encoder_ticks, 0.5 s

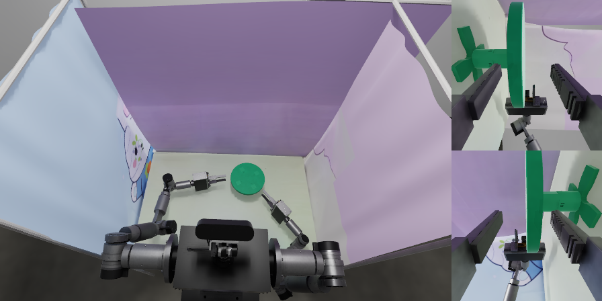R joints 92 -112 -36 -76 75 87 -30, 396 -223 114, 78 63 -1, -1 0 -100, 46. L joints -110 -105 83 -55 -77 74 17, 484 9 119, 23 -97 0, 0 -1 100, 47. Camera -113 4 1416, 52 0 -86, 3 -100 2
3093,773,1638,1182,2900,3033,1712,46,796,848,2988,1426,1174,2887,2237,47

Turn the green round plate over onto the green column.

3085,768,1637,1143,2902,3041,1739,46,810,848,2992,1372,1186,2902,2195,46
